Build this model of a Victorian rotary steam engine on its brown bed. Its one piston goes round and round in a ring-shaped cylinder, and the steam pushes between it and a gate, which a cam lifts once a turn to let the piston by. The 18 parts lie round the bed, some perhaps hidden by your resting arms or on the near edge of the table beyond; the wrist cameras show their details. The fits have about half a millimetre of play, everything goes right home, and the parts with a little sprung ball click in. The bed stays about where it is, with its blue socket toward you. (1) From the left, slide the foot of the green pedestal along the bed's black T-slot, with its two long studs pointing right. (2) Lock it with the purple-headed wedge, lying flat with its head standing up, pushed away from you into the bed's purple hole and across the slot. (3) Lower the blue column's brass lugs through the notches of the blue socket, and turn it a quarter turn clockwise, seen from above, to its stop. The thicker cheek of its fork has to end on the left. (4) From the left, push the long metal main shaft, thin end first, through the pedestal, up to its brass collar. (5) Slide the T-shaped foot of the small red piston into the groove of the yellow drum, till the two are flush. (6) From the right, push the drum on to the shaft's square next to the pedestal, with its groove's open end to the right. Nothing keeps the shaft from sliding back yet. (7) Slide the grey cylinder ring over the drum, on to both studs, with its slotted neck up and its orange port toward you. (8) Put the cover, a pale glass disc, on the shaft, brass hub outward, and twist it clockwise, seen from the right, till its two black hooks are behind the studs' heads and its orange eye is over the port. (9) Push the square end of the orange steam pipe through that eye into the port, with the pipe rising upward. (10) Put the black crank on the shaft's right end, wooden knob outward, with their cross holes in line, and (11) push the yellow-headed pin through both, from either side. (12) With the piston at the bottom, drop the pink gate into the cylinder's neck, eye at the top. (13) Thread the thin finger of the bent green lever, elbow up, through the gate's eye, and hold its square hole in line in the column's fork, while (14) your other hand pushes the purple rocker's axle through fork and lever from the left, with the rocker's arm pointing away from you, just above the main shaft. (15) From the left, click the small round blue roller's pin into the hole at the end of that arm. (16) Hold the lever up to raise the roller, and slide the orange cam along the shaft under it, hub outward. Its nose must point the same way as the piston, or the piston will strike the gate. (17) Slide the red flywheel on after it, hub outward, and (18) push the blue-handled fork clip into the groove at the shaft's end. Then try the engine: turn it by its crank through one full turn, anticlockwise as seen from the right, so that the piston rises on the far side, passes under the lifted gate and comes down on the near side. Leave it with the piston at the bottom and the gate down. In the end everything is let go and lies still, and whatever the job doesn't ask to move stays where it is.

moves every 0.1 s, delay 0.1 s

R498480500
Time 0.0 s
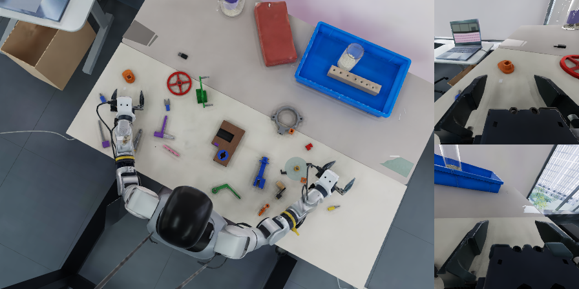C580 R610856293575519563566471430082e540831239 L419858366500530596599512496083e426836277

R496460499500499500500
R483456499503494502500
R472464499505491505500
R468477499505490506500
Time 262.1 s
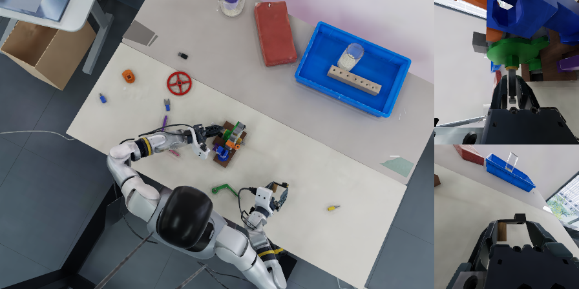C580 R552851280553531579581453464048e540816205 L505849326593527527480595474012e423818297

R491493516502481485490 L501497501
R490494516502481486490 L501497501
R489495516502481486490 L501497501
R488496516502481486490 L501497501
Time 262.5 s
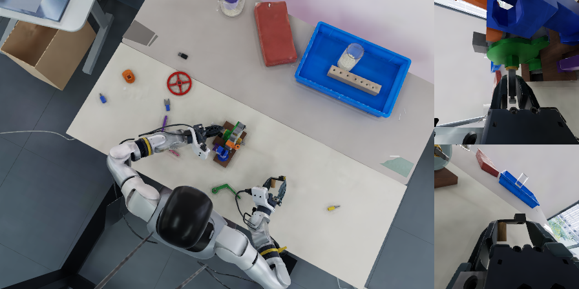C580 R550850285539522589578440481048e543815207 L504849326593527527480595474012e423818297

R487497516501481485490 L501497501
R486498516501481485490 L501497501
R485499516501481485490 L501497501
R485499516501481486490 L501497501
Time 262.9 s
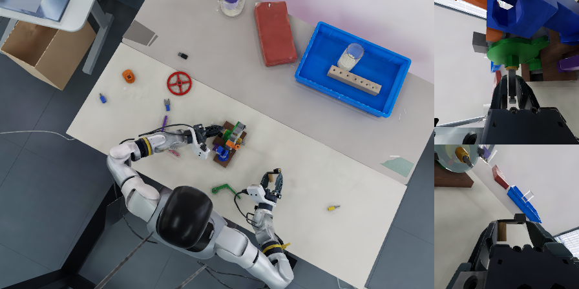C580 R546849291523516596569428496048e545815210 L505849326593527527480595474012e423818297

R484500516500481486490 L501497501
R484501516500481486490 L501497501
R483502516500480485490 L501497501
R482503516501480485490 L501497501
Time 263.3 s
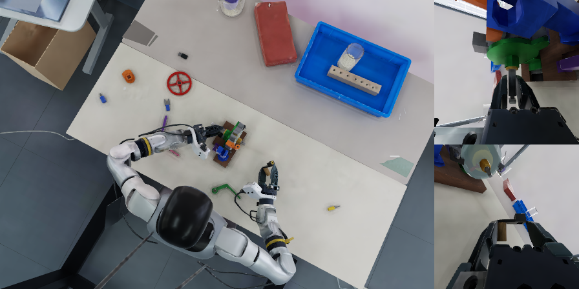C580 R542850296506515599558419508048e547816214 L505849326593527527480595474012e423818297

R481504516501481486490 L501497501
R480506517500481486490 L501497501
R479507517500481486490 L501497501
R480508517500483487490 L501497501
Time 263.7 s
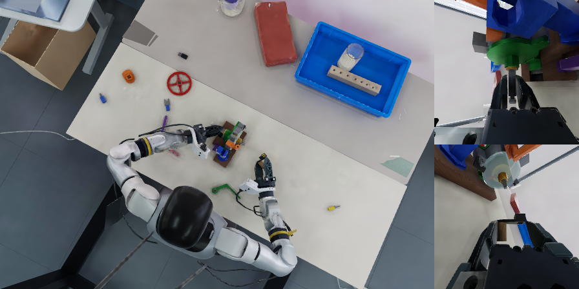C580 R535852303484515598538410520048e548818221 L505849326593527527480595474012e423818297

R484507512500487491490 L501497501
R487504510500491493490 L501497501
R488501508500493495490 L501497501
R489500509501494496490 L501497501
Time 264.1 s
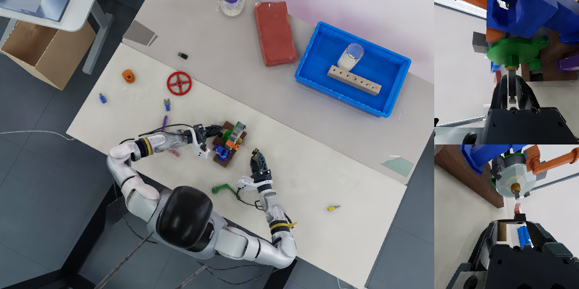C580 R530854306474518595527407525048e548820226 L505849326593527527480595474012e423818297

R491499508501495496490 L501497501
R492499508501496497490 L501497501
R492498508501496497490 L501497501
R493498508501496497490 L501497501
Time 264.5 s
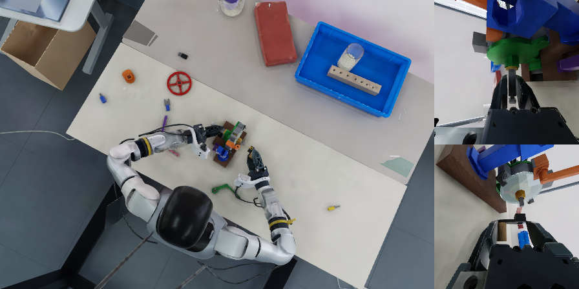C580 R527855308470519593522406527048e548821228 L505849326593527527480595474012e423818297

R494498508501496497490 L501497501
R495497506502497498490 L501497501
R497496504 L501497501
R498495502 L501497501
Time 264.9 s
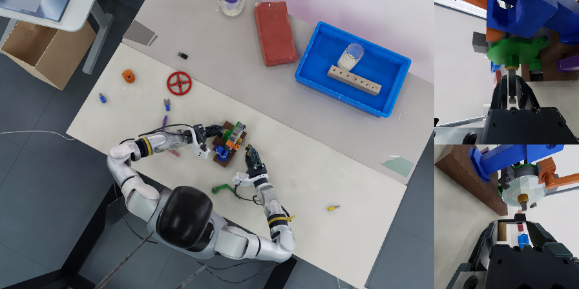C580 R526856310468521593519406528048e548822230 L505849326593527527480595474012e423818297

R499494503 L501497501
R499494503 L501497501
R499494503 L501497501
R499495502 L501497501
R500496502 L501497501
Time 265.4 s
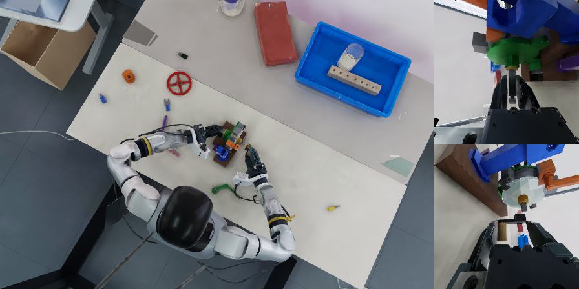C580 R526856310467520592519406527048e548822230 L505849326593527527480595474012e423818297

R500497502 L501497501
R500498501 L501497501
L501497501
L501497501
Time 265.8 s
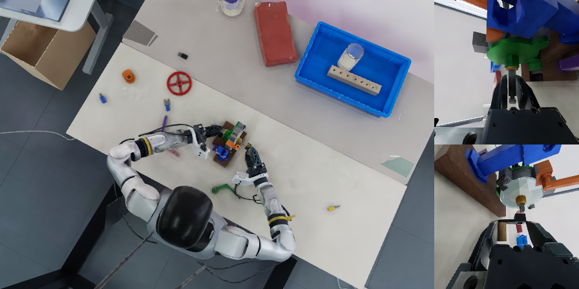C580 R526855310467519593519405526048e548822230 L505849326593527527480594474012e423818297

L501497501
R498497501501501500490 L501497501
R497494502502502500490 L501497501
R497495501 L501497501
R498498500 L501497501
L501497501
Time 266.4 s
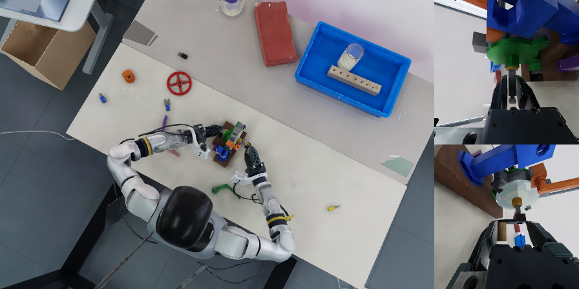C580 R525853311469517594519405523048e548822230 L505849326593527527480594474012e423818297

L501497501
R500502499 L501497501
R500502499 L501497501
R500502499 L501497501
L501497501
L501497501
L501497501
R498501501 L501497501
R497501501499501500490 L501497501
R496501502 L501497501
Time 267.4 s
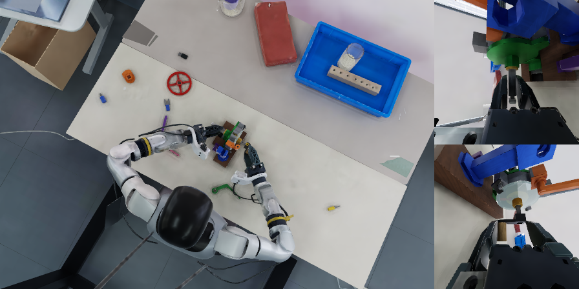C580 R525853311469517594519405524048e548822230 L505849326593527527480594474012e423818297

R495500502 L501497501
R496499502 L501497501
R498500501 L501497501
R498500501 L501497501
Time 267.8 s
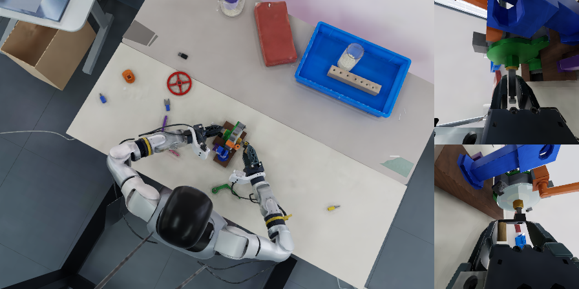C580 R524853311470518594520405524048e547823230 L504849326592527527480594474012e423818297

L501497501
L501497501
L501497501
L501497501
